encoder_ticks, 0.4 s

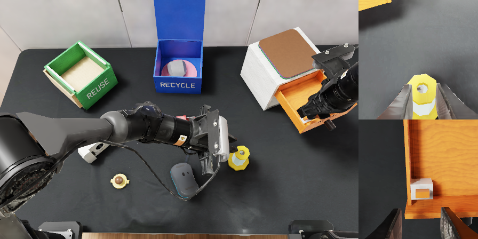R joints -2 84 -61 2 64 -25, 289 -306 170, 13 5 -99, 39 -92 0, 31. L joints -46 112 -57 81 -37 -50, 224 -109 125, -1 -84 -54, -100 0 1, 19. Camera -1 -5 718, 44 3 -90, 0 -100 -3
2029,3005,1351,2071,2773,1762,31,1525,3317,1396,2965,1627,1482,19

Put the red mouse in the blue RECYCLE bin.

2029,3005,1351,2071,2773,1762,32,1525,3315,1396,2966,1627,1481,22
